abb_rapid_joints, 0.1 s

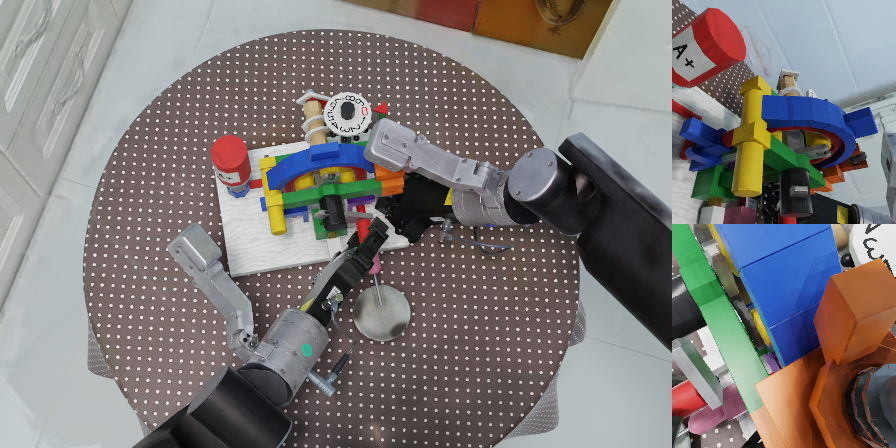R joints 64 35 -89 -69 45 18 35, 504 -43 25, 19 63 -75, 96 -27 1, 0. L joints -2 19 45 -107 -83 -10 29, 436 -18 101, 84 -42 -36, 13 -49 86, 36. Camera 123 -6 1075, 32 2 -95, 6 -100 0
T_ROB_R: MoveAbsJ [63.5,35.0,-88.7,-68.6,45.0,18.3,34.5], vmax, fine, tool0;
T_ROB_R: g_MoveTo 0.0;
T_ROB_L: MoveAbsJ [-2.5,19.4,45.2,-106.8,-83.0,-9.9,28.6], vmax, fine, tool0;
T_ROB_L: g_MoveTo 35.9;

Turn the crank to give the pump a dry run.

T_ROB_R: MoveAbsJ [63.1,34.9,-89.2,-68.4,44.8,19.0,34.6], vmax, fine, tool0;
T_ROB_L: MoveAbsJ [-2.6,19.6,45.2,-106.7,-83.3,-9.5,28.4], vmax, fine, tool0;
T_ROB_L: g_MoveTo 0.0;
